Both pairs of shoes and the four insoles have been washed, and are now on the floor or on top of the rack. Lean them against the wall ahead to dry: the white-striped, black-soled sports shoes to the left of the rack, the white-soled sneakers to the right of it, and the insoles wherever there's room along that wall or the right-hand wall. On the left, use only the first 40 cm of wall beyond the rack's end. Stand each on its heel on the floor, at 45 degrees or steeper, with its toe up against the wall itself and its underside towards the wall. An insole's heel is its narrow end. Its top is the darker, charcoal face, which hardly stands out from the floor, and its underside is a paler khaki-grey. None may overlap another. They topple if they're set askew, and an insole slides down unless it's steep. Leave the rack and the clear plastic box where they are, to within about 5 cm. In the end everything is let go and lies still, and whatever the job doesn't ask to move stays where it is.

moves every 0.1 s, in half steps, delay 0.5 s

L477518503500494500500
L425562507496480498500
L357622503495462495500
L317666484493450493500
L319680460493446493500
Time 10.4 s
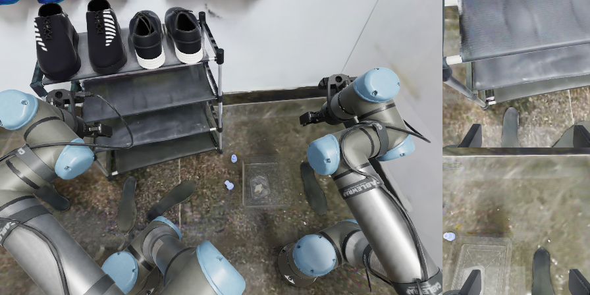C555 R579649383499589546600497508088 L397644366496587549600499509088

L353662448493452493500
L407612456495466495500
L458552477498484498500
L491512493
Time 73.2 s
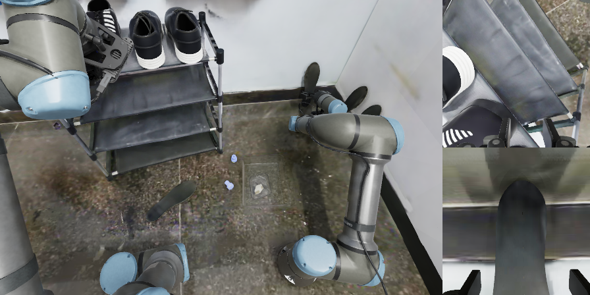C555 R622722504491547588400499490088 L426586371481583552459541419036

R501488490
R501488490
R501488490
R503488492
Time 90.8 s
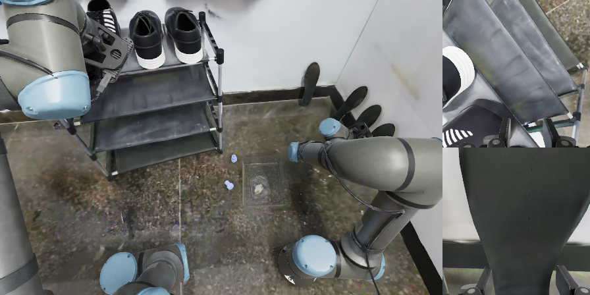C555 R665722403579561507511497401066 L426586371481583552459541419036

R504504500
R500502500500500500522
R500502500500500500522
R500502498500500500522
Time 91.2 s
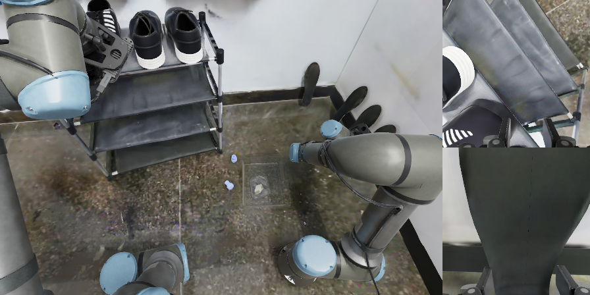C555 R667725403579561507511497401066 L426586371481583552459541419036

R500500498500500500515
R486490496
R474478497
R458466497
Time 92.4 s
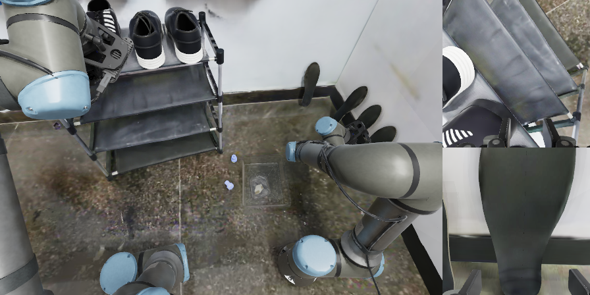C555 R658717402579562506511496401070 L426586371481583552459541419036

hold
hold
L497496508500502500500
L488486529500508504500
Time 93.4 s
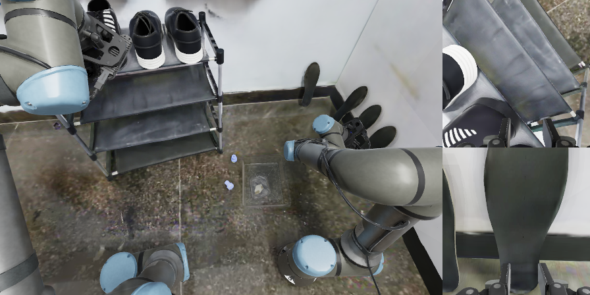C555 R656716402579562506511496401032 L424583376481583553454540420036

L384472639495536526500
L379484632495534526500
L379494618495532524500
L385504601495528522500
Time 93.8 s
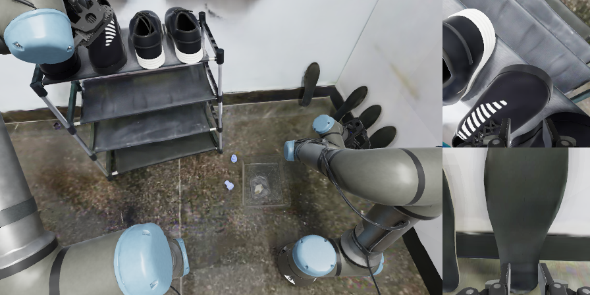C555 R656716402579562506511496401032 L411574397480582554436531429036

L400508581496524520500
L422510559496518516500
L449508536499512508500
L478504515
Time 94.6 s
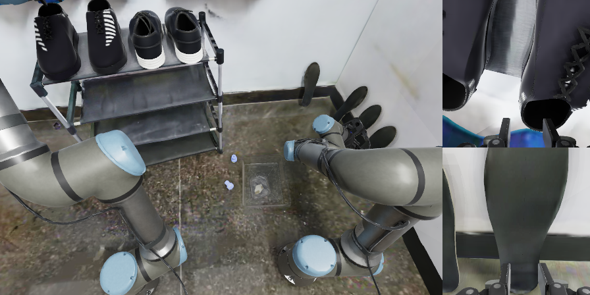C555 R656716402579562506511496401032 L375571434479580557411508456036

hold
L500504502
L500506502498500500500
L500506502
hold
L500506502498502500500
L502504502
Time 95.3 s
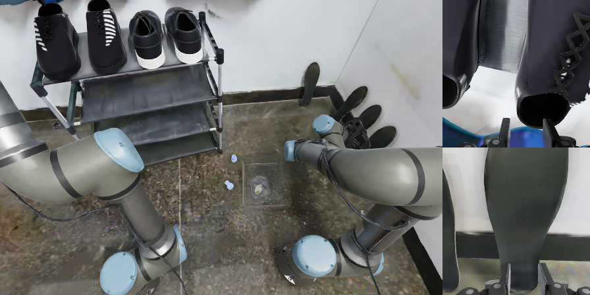C555 R656716402579562506511496401032 L374572435479579557410508457036

L502506504
L500506504498500500500
L500506504
L500506502
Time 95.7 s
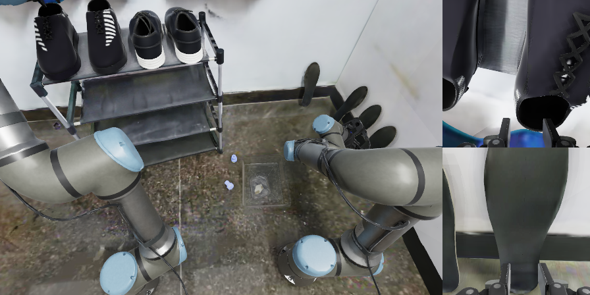C555 R656716402579562506511496401032 L374573435479580557410507457036

L502506502498502500500
hold
L502502502
L500506502
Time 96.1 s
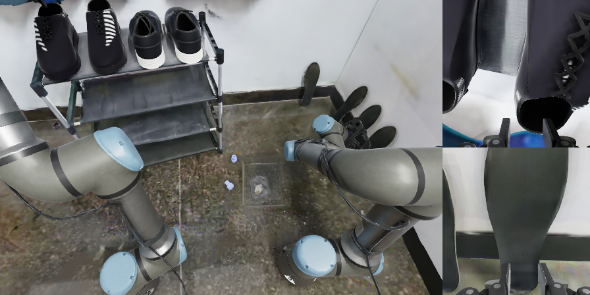C555 R656716402579562506511496401032 L374574436480581556410507457036

L500506504498502500500
L502502500
L502502502
L500506502
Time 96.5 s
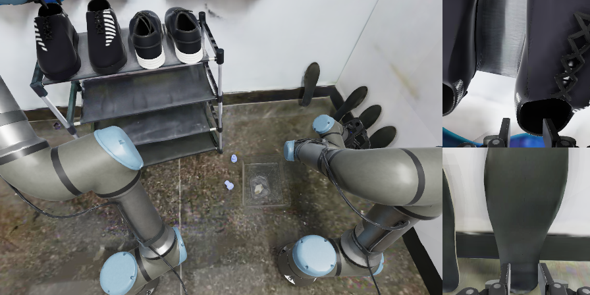C555 R656716402579562506511496401032 L374574436480581555410507458036

L502504502498500500500
L502504502
L502504502
L500506502498502500500
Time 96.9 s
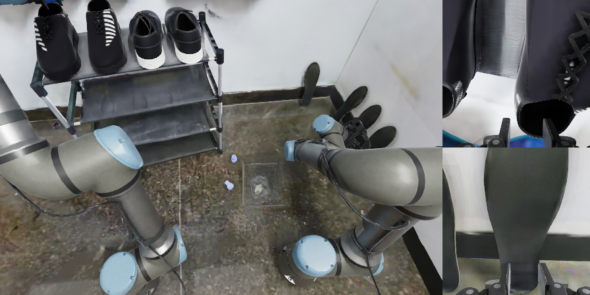C555 R656716402579562506511496401032 L374576436481582554409506458036

L500504502
L500504502
L500504502
L500504502
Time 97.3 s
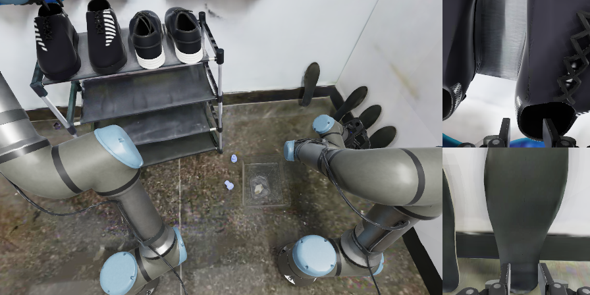C555 R656716402579562506511496401032 L374576437481582554409506458036

L502500500498500498500
L502504502
L500504502
L500508504
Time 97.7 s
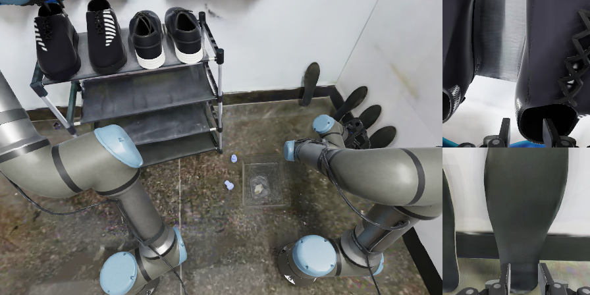C555 R656716402579562506511496401032 L373578437481583553409506459036

hold
L500502500498502500500
L500502500
L500504502
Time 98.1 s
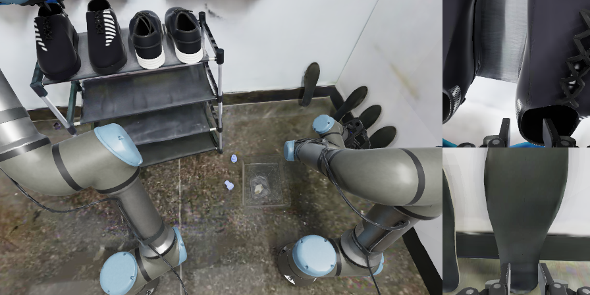C555 R656716402579562506511496401032 L373578438482583552409506459036

L500508504
L500504502
L502502502
L502500500
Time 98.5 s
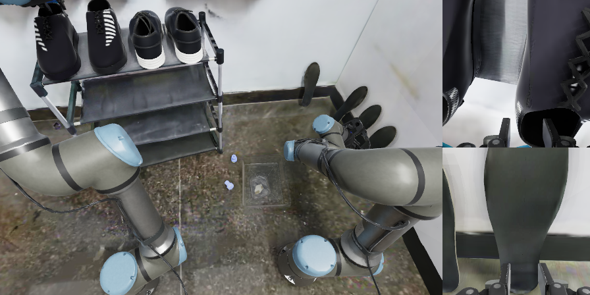C555 R656716402579562506511496401032 L374579438482584552409506460036

L502502500498500500500
L500504502
L500504502
L500506504
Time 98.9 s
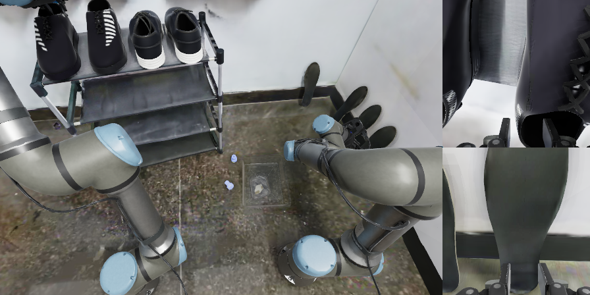C555 R656716402579562506511496401032 L373580439483584552409506460036

L500506502
L502502502498500500500
L502504502
L502504502
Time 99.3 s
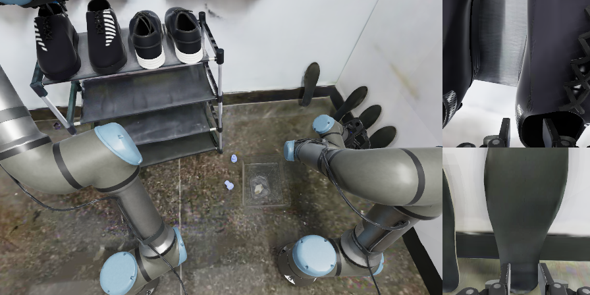C555 R656716402579562506511496401032 L373580439483584551409506459036

L500506502
L502502500
L502502502
L502504502498502498500
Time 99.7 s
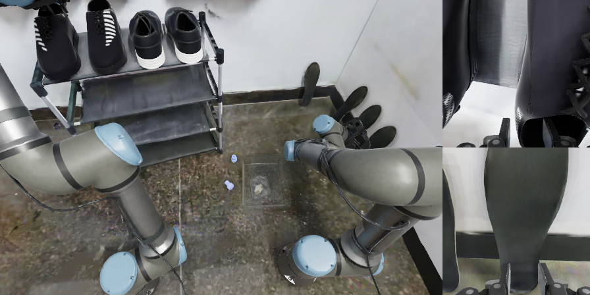C555 R656716402579562506511496401032 L373581439483585550409505459036

hold
L500504502
L498506502
L498504502
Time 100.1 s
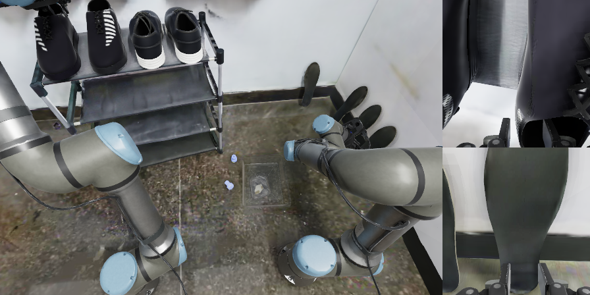C555 R656716402579562506511496401032 L373583440483585550409505459036

L500502500
L500504502
L500504502498500500500
hold
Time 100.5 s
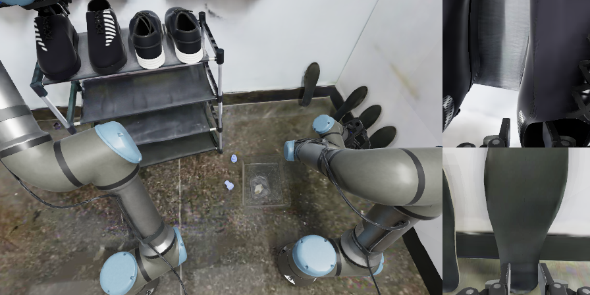C555 R656716402579562506511496401032 L373584440484586549408506460036

L500504502
L500506502
L500504502
L502502500
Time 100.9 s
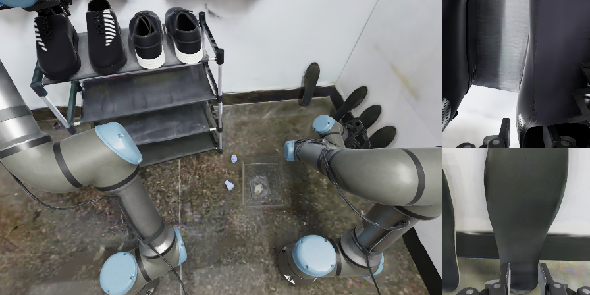C555 R656716402579562506511496401032 L373584441484586549409506460036

L502502502498500500500
L502502500
L500502502
L500506502
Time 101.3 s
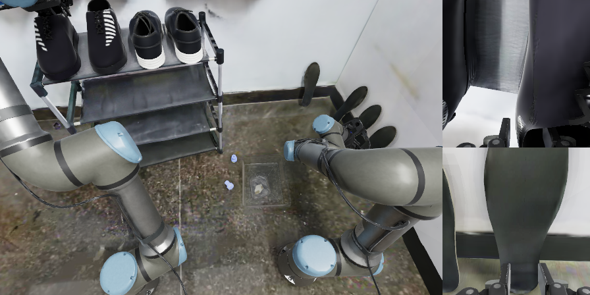C555 R656716402579562506511496401032 L373585441484586548409506460036

L500502502
L500504502
L502504502
L502502502498500500500
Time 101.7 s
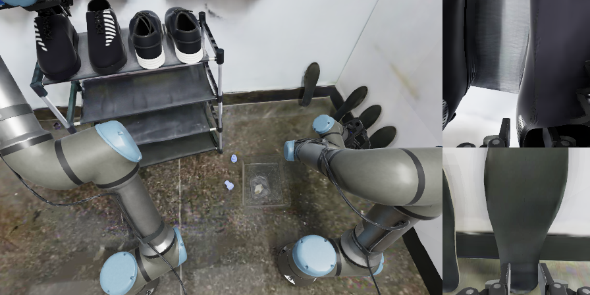C555 R656716402579562506511496401032 L373586441484587547409506460036

L502502500
L500504502
L500508502
L502502502
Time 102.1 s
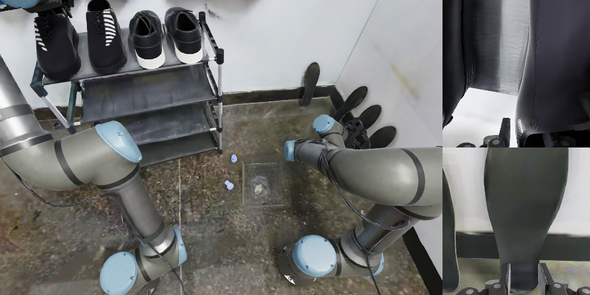C555 R656716402579562506511496401032 L373587442484587547409506460036

L502502500498500498500
L502502502
L500504502
L498506502
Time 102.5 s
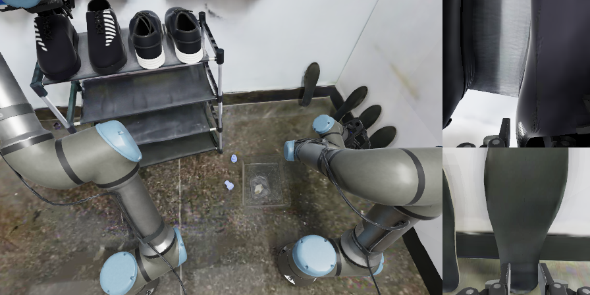C555 R656716402579562506511496401032 L372588442485587547409505460036

L500504502
L500502502
L500502502
L500504502
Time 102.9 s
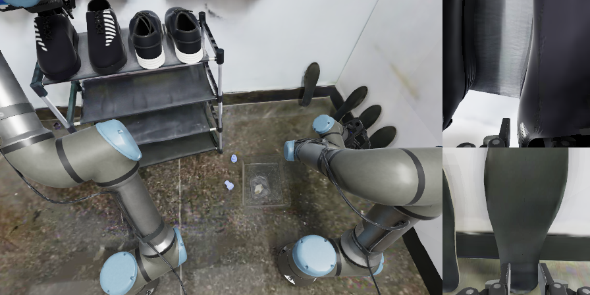C555 R656716402579562506511496401032 L373588443485588546409506460036

L500502500498500500500
L500502500
L500504502
L502508504
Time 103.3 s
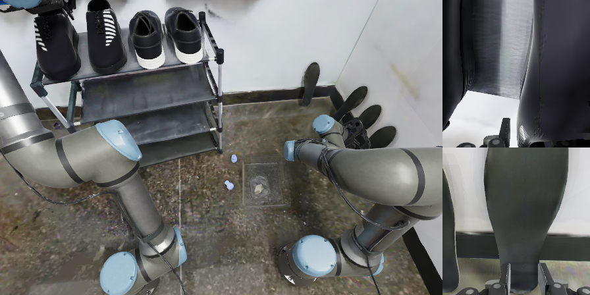C555 R656716402579562506511496401032 L372589443485588546409506460036

L502504502
L502502500
hold
hold
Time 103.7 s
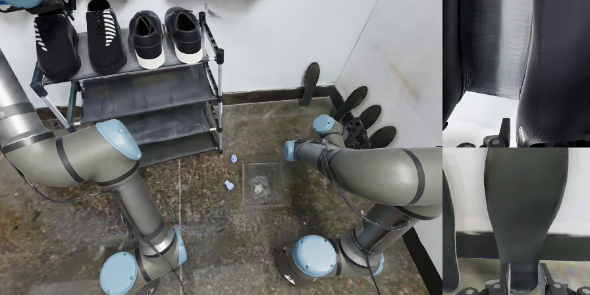C555 R656716402579562506511496401032 L372590443486588545409506460036

hold
hold
L500498500498500500465
L500498500498500500465
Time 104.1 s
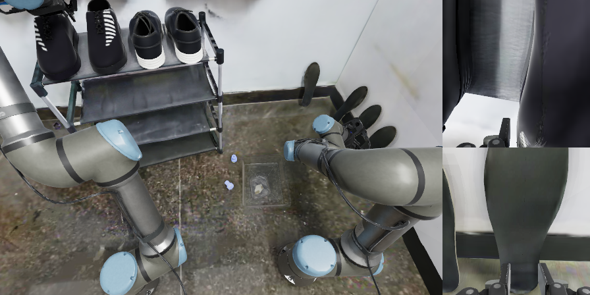C555 R656716402579562506511496401032 L372591444486588545409506460036

L500502502500500500465
L500504502500500500479
L500502500500500498488
L500504500498500498488
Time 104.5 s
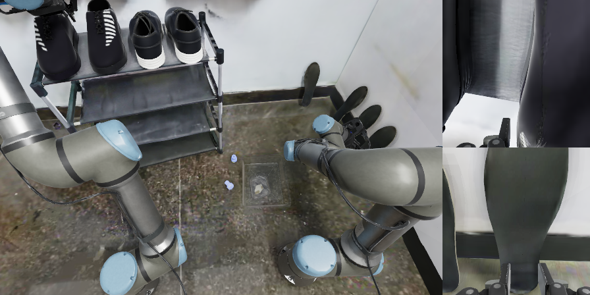C555 R656716402579562506511496401032 L373590444486588545409505460036

L500504500498500498489
hold
hold
hold
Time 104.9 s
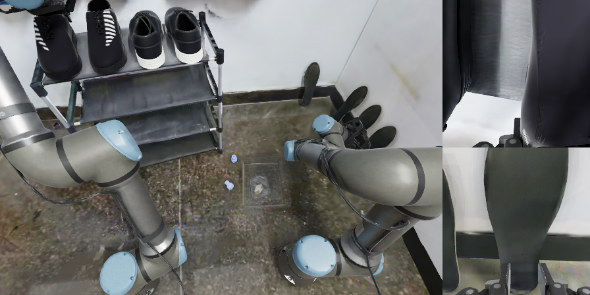C555 R656716402579562506511496401032 L373590444485588545409505460012

hold
hold
hold
hold
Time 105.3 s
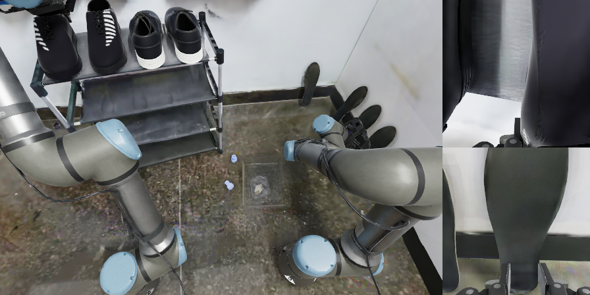C555 R656716402579562506511496401032 L373590444486588545409506460012

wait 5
L508476465
L527430394
L537408363
L525436406
L507482473
hold
hold
L500496498
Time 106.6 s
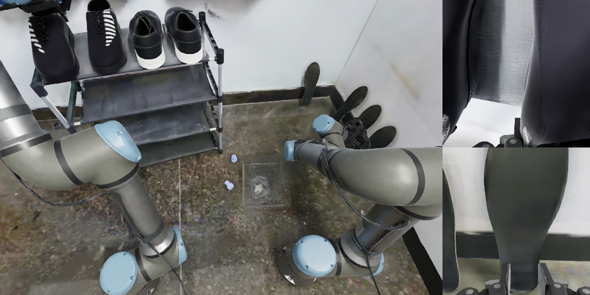C555 R656716402579562506511496401032 L377581429486589544409506460011

L500496498
hold
hold
hold
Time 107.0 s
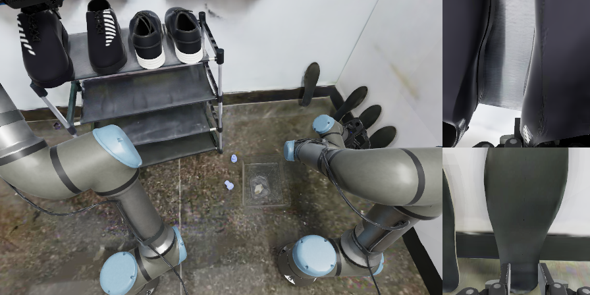C555 R656716402579562506511496401032 L378579426486589544409506460011

hold
hold
L493498495502496498490
L472494479507484491490
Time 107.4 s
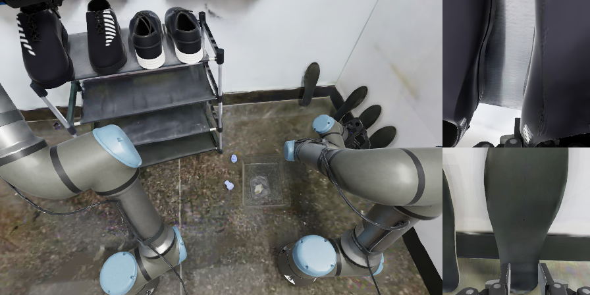C555 R656716402579562506511496401032 L378578426486589544409506460011

L447484455513468479490
L424476428518452468490
L410470409523440460490
L405470390528430453490
L406468378534422450490
L413470371537418446490
L425472368541418447490
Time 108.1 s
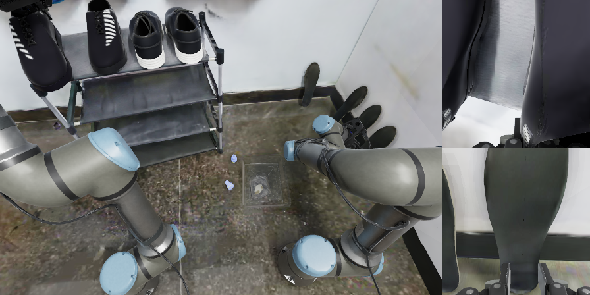C555 R656716402579562506511496401032 L369576419488587548418519446011

L437478372543420447490
L452484381544426451490
L462488395542432455490
L473492410539442460490
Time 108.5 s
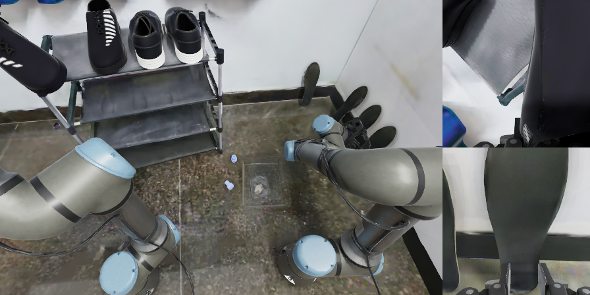C555 R656716402579562506511496401032 L351571398489580559462552423011

L479498427534452468490
L486500446527464477490
L494500469518478486490
L499498488507492495490
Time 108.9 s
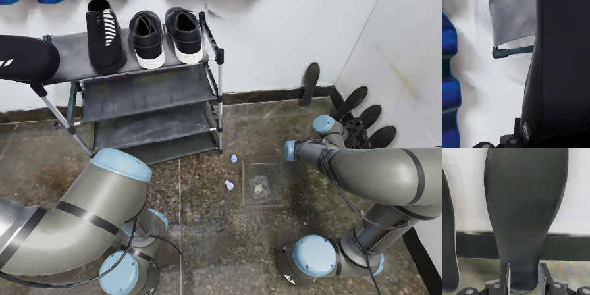C555 R656716402579562506511496401032 L341568375481566572519575436011

hold
hold
hold
hold
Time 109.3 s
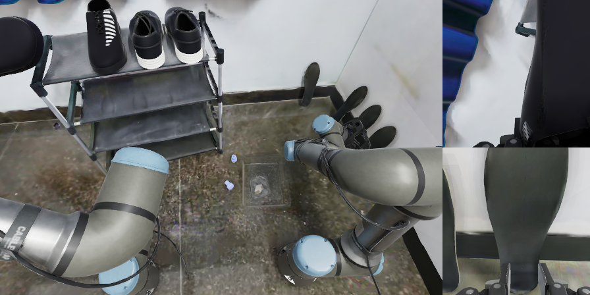C555 R656716402579562506511496401032 L338568364472557577546579459011

L496504502500498498490
L481514506501496494490
L456532513501494488490
L433550522502492482490
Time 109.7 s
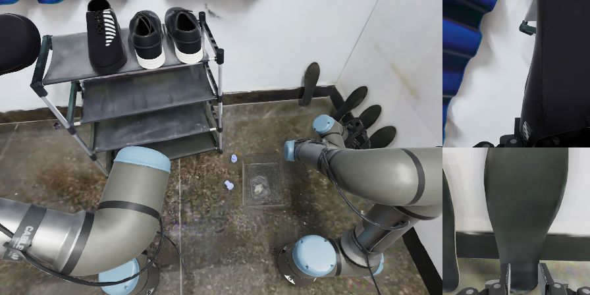C555 R656716402579562506511496401032 L338568364472557578546579459011

L414570532501490476490
L400588542501486472490
L389610553500484468490
L385630565500482466490
L386652577499480462490
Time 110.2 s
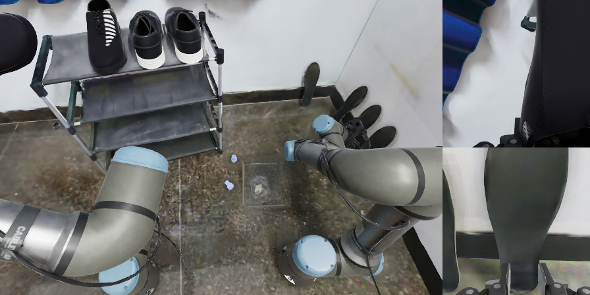C555 R656716402579562506511496401032 L331573366473558577552576461011

L392672590499476460490
L401688601497474459490
L414702608497472461490
L432714613497472461490
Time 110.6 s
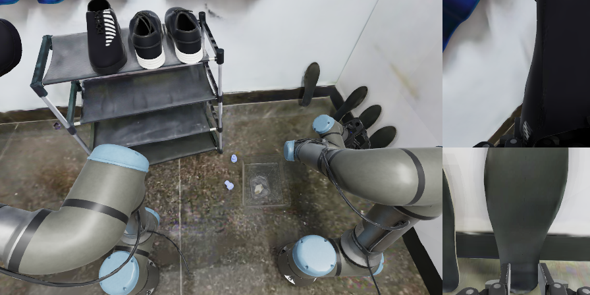C555 R656716402579562506511496401032 L312591375477562575569564468011

L452724613497470461490
L472730613494470463490
L491728608494470465490
L508724602494470469490
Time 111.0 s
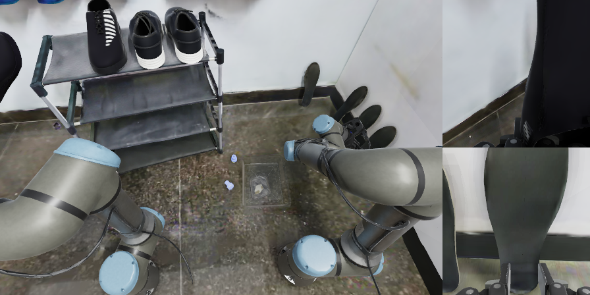C555 R656716402579562506511496401032 L293625393482568571587544480011

L521714591493470471490
L535704581495472473490
L542684568495474477490
L546666556496478479490
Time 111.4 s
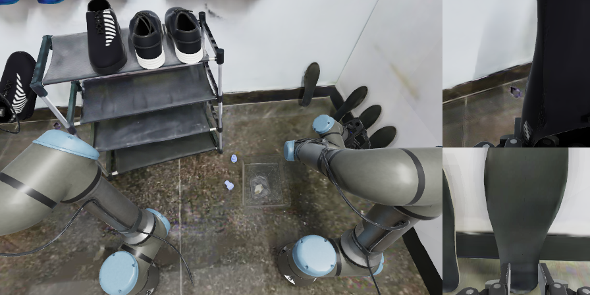C555 R656716402579562506511496401032 L287666413486574566598522497011

L543640543496480483490
L539614531497484488490
L532584522497488492490
L521550513498494496490
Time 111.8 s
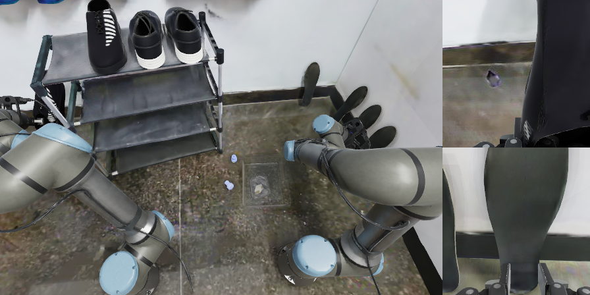C555 R656716402579562506511496401032 L292704429488578561599505514011

L509522507
L502506502
hold
hold
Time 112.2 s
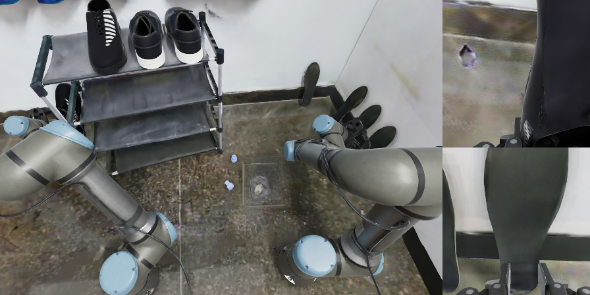C555 R656716402579562506511496401032 L299725435488581558597497525011

hold
L499508508
L498514516
L497516522502500500490
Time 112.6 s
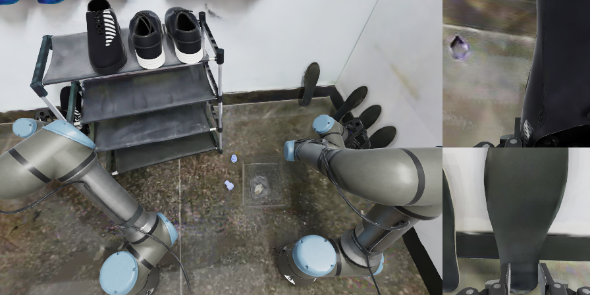C555 R656716402579562506511496401032 L301728436488581558596496526011

L497516522
L500516520504500500490
L500516520
L501508512
L501504506
L502498502500500500522
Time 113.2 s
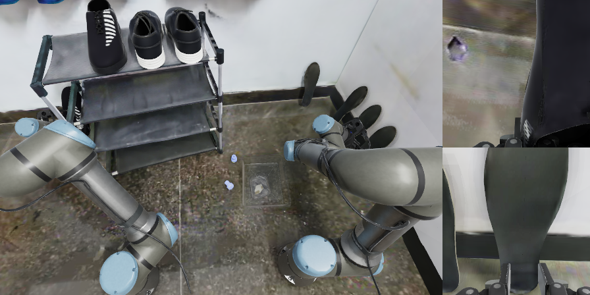C555 R656716402579562506511496401032 L300731439488580558596496526011

L502498502500500500522
L502498502500500500522
L500500500500500500514
L504478484
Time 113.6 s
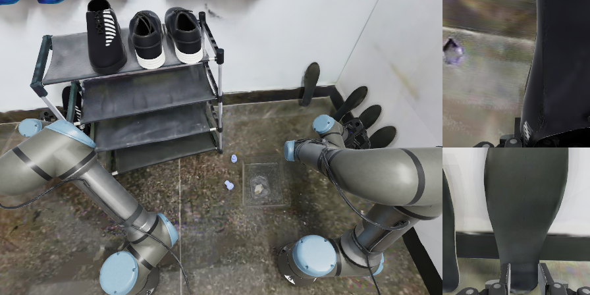C555 R656716402579562506511496401032 L300733441488580559596496526011

L506458468
L510438453
L508436451
L508430453500502502500
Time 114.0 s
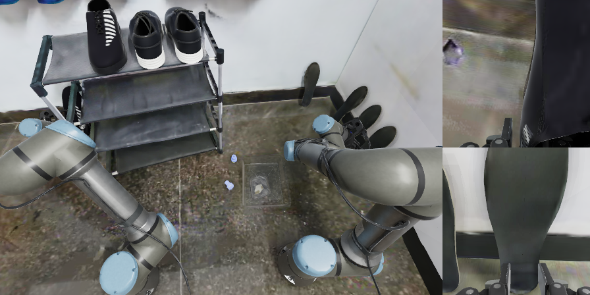C555 R656716402579562506511496401032 L300733442488580559596496526033

L505428456
L498414469499514512500
L492404481498524520500
L487394492497532528500
